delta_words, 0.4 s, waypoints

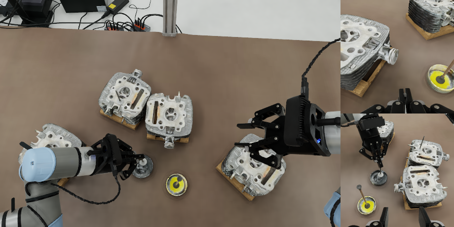R 184 495 159, -64 74 22, 23 -10 97, 44. L -79 722 154, 71 67 22, 33 -4 -94, 6. Camera 846, 3 92 40, 100 -3 0

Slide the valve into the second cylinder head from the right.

R right 0 open 1 L right 39 up 99 away 39 tipnear 8 ccw 9 tipright 17 close 6
